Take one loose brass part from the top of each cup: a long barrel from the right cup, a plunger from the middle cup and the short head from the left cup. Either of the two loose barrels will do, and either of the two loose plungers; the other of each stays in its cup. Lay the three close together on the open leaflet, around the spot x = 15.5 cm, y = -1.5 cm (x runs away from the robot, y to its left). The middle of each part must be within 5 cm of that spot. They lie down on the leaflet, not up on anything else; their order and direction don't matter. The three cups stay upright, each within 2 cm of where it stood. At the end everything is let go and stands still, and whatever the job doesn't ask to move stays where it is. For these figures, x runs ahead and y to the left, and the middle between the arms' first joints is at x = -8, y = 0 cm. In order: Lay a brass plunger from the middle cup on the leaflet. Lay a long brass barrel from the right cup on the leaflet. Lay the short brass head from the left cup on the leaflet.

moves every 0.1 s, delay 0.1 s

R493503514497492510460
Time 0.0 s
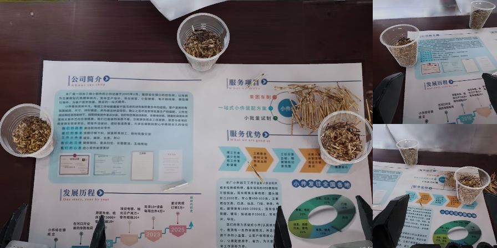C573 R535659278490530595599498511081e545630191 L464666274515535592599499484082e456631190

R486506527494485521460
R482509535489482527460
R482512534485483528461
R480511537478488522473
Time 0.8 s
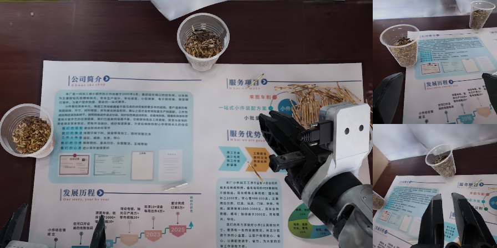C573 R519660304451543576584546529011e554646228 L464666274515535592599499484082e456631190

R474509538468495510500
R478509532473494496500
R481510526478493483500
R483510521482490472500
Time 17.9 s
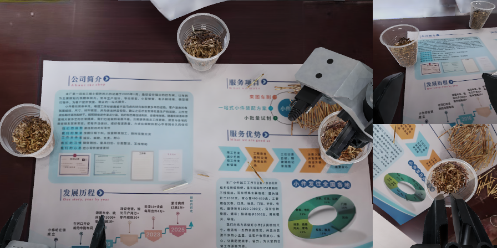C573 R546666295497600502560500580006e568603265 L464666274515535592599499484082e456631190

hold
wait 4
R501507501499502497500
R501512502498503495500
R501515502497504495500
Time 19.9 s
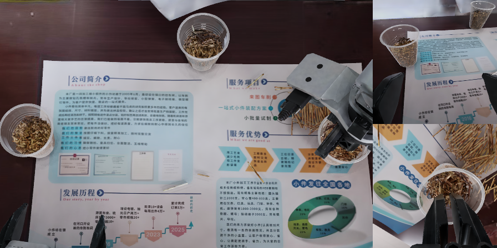C573 R546674295502600499563499577006e565606268 L464666274515535592599499484082e456631190

R500502499
R500502499
hold
hold
hold
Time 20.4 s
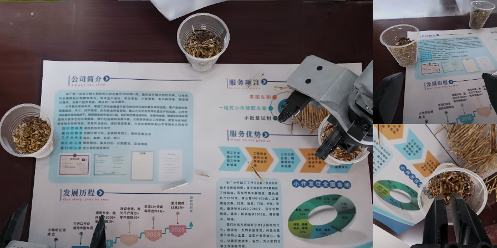C573 R546674295502600499563499577006e565607268 L464666274515535592599499484082e456631190

hold
R500503500
R500506501
R500506501
R501504501
R500503500
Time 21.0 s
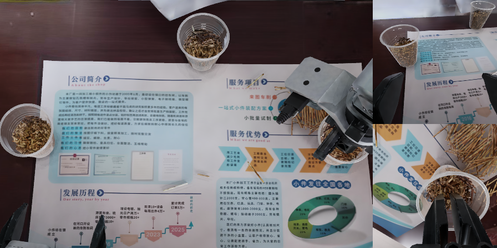C573 R546676295502600499563499578006e565608268 L464666274515535592599499484082e456631190

R500502500500500500495
R500501500500500500495
hold
hold
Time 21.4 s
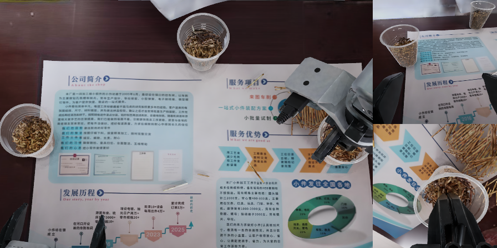C573 R547676296503600500563499578001e565608268 L464666274515535592599499484082e456631190

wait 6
R500497499
R500494500
R500488500
R501481501
R499475501501498500500
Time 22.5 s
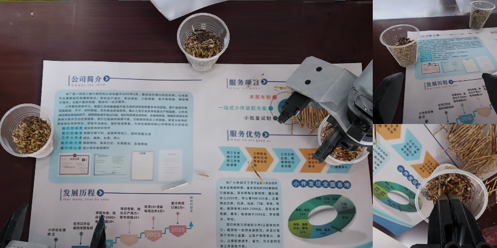C573 R547674295502600499563499577001e565607268 L464666274515535592599499484082e456631190

R498472501501496500500
R493477500501491500500
R490483499500488500500
R494491500500491499500e496487502
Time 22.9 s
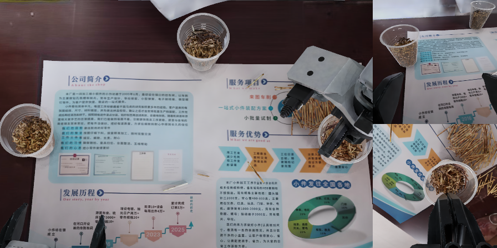C573 R545667295501600499558500581001e565602268 L464666274515535592599499484082e456631190

R498495502501496499500e498490501
R500498501
hold
R500497503
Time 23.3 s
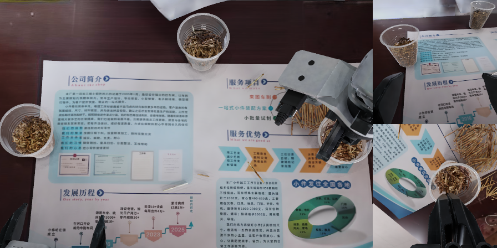C573 R544666294502600498553500585001e564599268 L464666274515535592599499484082e456631190

R500497503
R500498502
R500498501
hold
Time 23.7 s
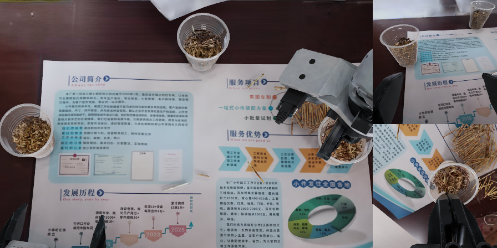C573 R544665295502600499553500585001e564599268 L464666274515535592599499484082e456631190

hold
hold
hold
R478503498501493505500
R457506496502486510500
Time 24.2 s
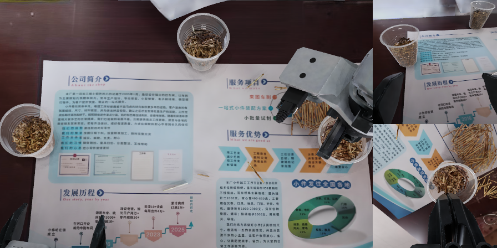C573 R543665295502600500552499585001e563600270 L464666274515535592599499484082e456631190

R443514494501483509500
R443520494501486506500
R447527495500490502500
R451530496500492499500
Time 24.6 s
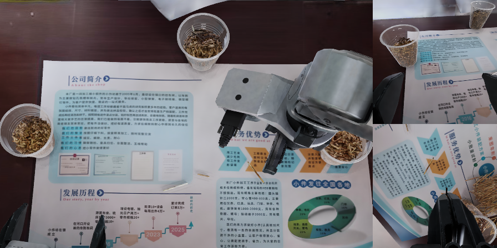C573 R525670293493600501536502593001e557605274 L464666274515535592599499484082e456631190

R455535496501493498500
R461540496501495497500
R479532498501498497500e473516504
R494521502502499498500e486506502
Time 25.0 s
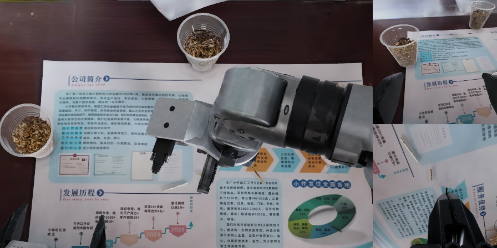C573 R506683291494600500526501596001e544615278 L464666274515535592599499484082e456631190

R505510502501501498510
R500505498499499500510
R500502498499499499507
R500502498
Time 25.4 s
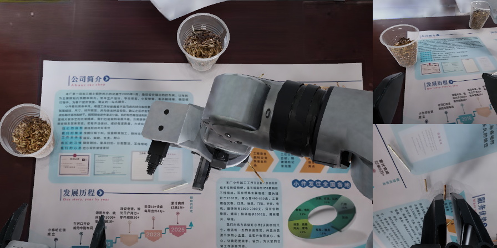C573 R508685292496600502528500596009e541616279 L464666274515535592599499484082e456631190

R500501499
hold
hold
hold
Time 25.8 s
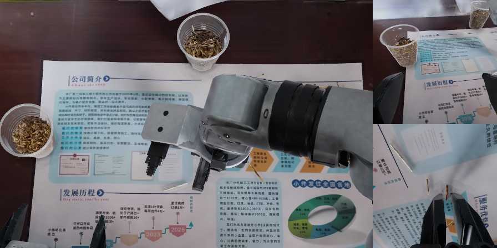C573 R508685292496600501527500596009e541615279 L464666274515535592599499484082e456631190

hold
hold
R504484497502503507500
R509467494504506514500
R514464486505510524500
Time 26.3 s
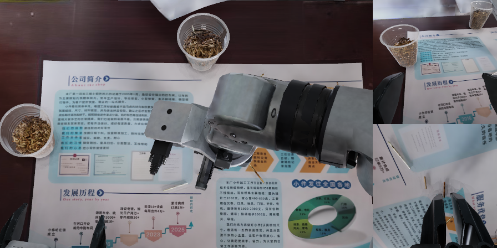C573 R510683293493600504530499595009e545615277 L464666274515535592599499484082e456631190

R510472476506509531500
R514478477508512535500
R512479478510511535500
R516477480513512529500
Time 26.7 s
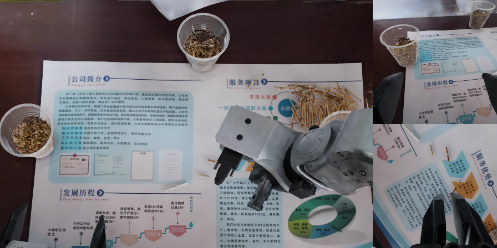C573 R520675285464592513546506588009e569611262 L464666274515535592599499484082e456631190

R521477478514513521500
R528478476513515515500
R530480475512516514500
R517486484508510510500
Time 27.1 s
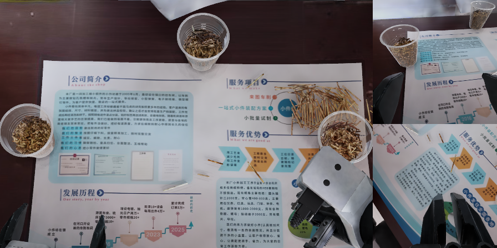C573 R533669276450579537564505576009e579600239 L464666274515535592599499484082e456631190

R503491493505504507500
R497497498501501503500
R501502495
R502503494
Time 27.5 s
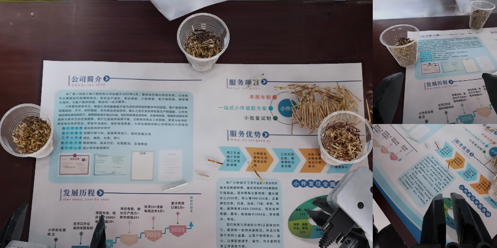C573 R533666276446573542566505575009e578594235 L464666274515535592599499484082e456631190

R502503494
R502503496
R501502497
R501501498
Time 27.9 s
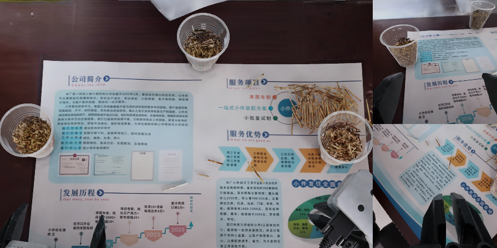C573 R533666275447574541566506575009e578594235 L464666274515535592599499484082e456631190

hold
hold
hold
hold
L507500509502507511460
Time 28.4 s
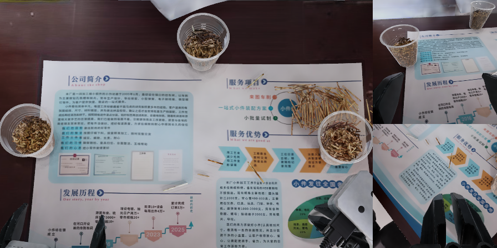C573 R533667274447574541567506574009e578594235 L464666274515535592599499484082e456632191

L515500517504514522460
L519500523505519530460
L519501522505520532461
L521501526500521531473
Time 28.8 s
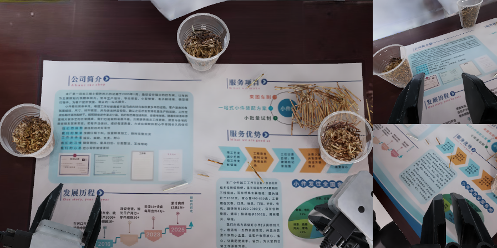C573 R533667274447574541567506574009e578594235 L470665281522534591592523469030e452637196

L524502528495521531488
L525503531491520531500
L523505530488519531500
L517507523485519530500
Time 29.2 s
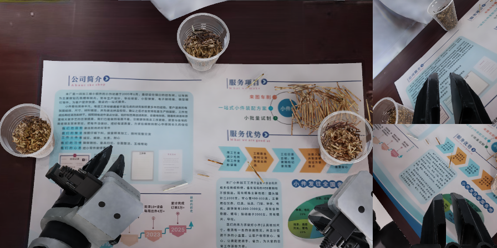C573 R533667274447574541567506574009e578594235 L482663294535549580561553441011e447648220

L510508515483518529500
L503510506482518528500e491485570
L499507503483519526500e493478559
L497504503484519526500
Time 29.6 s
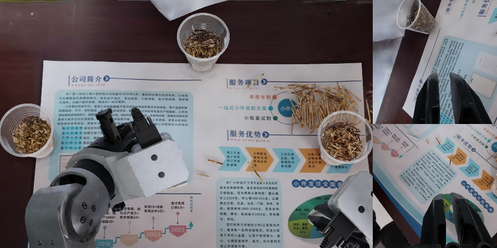C573 R533667274447574541567506574009e578594235 L487665298534574559523554419011e443646248

L498501505484520526500
L499500506485520525500
L500501504483521525500
L499500503489513517500e505473527
